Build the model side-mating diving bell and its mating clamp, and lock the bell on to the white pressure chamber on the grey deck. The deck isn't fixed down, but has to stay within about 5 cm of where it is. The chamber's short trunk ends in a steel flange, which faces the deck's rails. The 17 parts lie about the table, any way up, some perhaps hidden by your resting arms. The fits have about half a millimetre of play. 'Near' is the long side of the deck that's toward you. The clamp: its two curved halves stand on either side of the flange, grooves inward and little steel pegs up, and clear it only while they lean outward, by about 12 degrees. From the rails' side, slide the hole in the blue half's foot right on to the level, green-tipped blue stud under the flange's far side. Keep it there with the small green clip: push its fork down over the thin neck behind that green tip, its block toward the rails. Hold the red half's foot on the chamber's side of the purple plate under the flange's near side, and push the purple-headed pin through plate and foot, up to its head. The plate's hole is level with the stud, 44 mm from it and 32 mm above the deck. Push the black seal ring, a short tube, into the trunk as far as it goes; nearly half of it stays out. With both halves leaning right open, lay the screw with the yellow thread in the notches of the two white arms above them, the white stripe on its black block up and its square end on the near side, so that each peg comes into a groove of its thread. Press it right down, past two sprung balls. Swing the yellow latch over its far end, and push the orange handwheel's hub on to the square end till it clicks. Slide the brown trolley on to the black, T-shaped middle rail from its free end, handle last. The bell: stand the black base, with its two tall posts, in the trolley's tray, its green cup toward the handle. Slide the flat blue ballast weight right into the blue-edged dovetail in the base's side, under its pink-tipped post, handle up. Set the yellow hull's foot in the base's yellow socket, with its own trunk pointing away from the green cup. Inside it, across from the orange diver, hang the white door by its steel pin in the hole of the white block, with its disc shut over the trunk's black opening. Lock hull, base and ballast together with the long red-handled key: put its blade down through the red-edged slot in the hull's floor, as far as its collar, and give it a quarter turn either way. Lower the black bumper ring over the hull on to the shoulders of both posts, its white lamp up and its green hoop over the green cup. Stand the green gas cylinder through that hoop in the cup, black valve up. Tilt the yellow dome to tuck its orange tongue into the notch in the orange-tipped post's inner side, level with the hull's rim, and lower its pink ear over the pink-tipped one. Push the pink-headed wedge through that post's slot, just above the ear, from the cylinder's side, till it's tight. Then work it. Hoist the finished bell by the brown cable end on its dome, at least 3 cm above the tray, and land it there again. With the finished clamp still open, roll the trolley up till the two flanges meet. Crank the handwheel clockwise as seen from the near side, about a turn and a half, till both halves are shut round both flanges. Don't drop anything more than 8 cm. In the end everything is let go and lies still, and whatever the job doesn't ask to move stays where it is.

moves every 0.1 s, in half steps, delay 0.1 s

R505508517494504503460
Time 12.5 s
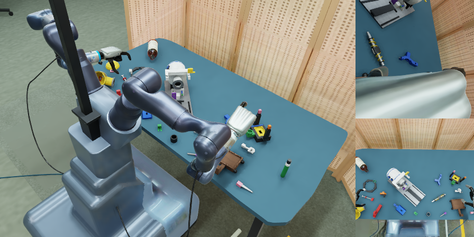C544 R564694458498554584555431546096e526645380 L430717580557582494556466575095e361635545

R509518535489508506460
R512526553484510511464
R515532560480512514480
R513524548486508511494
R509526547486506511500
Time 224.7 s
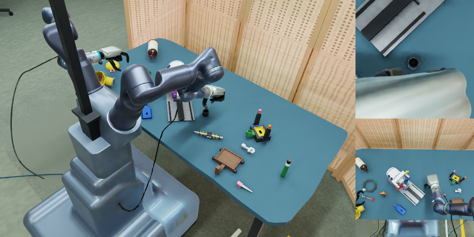C544 R544730516479596519563498578042e531632449 L430717581558582494556465575059e374636552

R493514503
R496512503
R496514503
R496516503
R498516500
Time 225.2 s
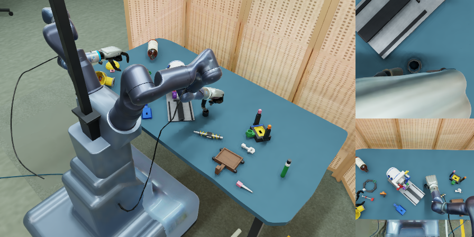C544 R543733517478596518562500578042e530634450 L430717581558582494556465575059e374636552

R498516500
R500510498
R500504498
hold
hold
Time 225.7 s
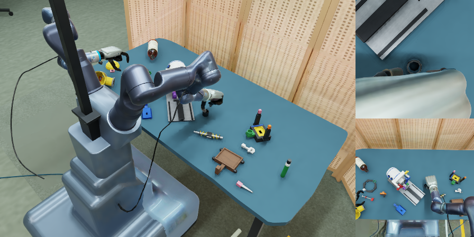C544 R543735517478596518562500578042e529637451 L430717581558582494556465575059e374636552

R498514500
R494522503498500500500
R492524501
R494516501
R496510503
R498510502
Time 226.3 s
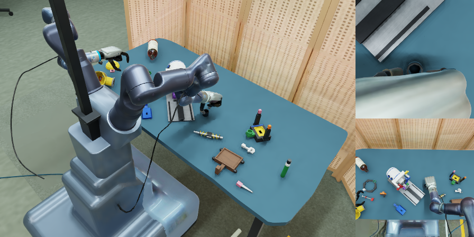C544 R541739518478596517563500578042e528640452 L430717581558582494556465575059e374636552

R498512500
R496514501
R498512500
R496512501
R498512500
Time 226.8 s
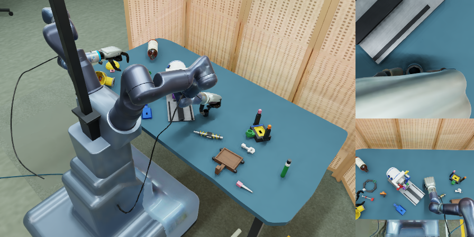C544 R541741518478596517562500578042e527642452 L430717581558582494556465575059e374636552

R498508500498500500460
R500502500500500500460
R500500500500500500473
R500500500500500500473
R500502500500500500473
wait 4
R500476500
R498454500
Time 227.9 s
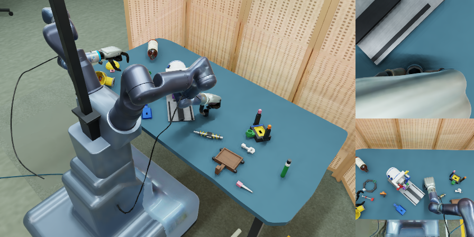C544 R540742518477596516562502578032e527641452 L430717581558582494556465575059e374636552

R498454509504512509490
R490468512506522521490
R482482512505526528490
R482486513505526528490
R482488513507526527490
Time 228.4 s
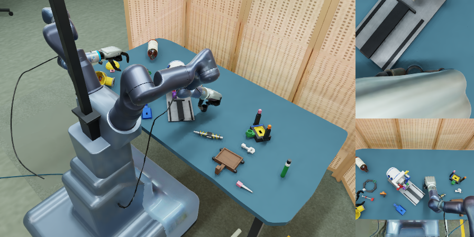C544 R538735519467591523573509568032e528635452 L430717581558582494556465575059e374636552

R484488513507526527490
R484490513505526528490
R486490513507528527490
R482488513507528527490
R484490511505526528490
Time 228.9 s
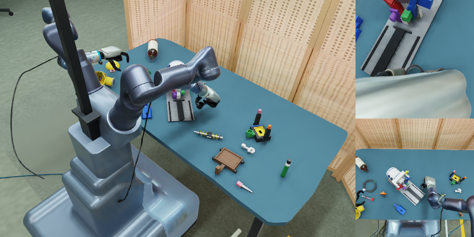C544 R534733522453580538583526550032e529633452 L430717581558582494556465575059e374636552

R486490513505526528490
R484492513507528527490
R484492511507528527490
R483492509505526526490
R484492511505526528490
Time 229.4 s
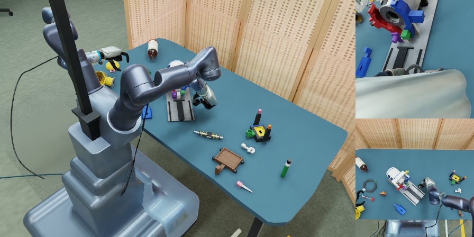C544 R529731525446565554584544531032e530633451 L430717581558582494556465575059e374636552

R484490511507528527490
R486490511507528527490
R483492509505526528490
R486492511505526528490
R482492512505526528490
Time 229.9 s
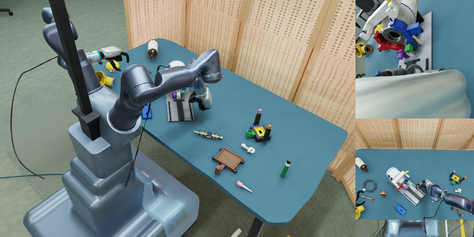C544 R525730527447548570577563514032e531634448 L430717581558582494556465575059e374636552

R482492512505528528490
R481494510507528527490
R483494509507526527490
R479494508505524528490
R480492512505526529490
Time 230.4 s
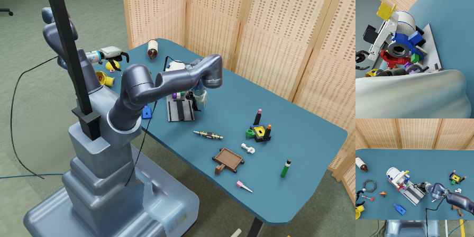C544 R520728530457531585559581500032e532638445 L430717581558582494556465575059e374636552

R481494510505528528490
R483494509505528528490
R479492510505524528490
R480492512507526527490
R482492512507526527490
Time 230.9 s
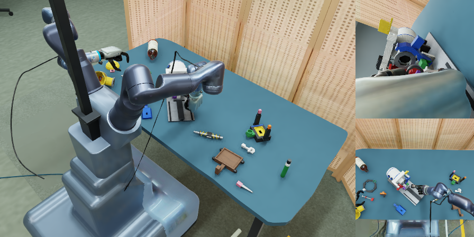C544 R516726533474518595536593493032e532642442 L430717581558582494556465575059e374636552

R477494508505524528490
R479492510505526528490
R478492510507524527490e498532480
R480492512507524527490e496534480
R481494510505526528490
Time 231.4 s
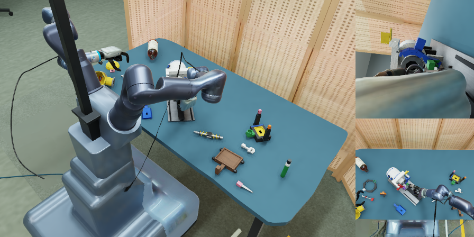C544 R512725535494509599510599492032e532648438 L430717581558582494556465575059e374636552

R479492510507526527490
R478492512507524527490
R481494516507524525490
R484498521506518521490
R484500523505510513490
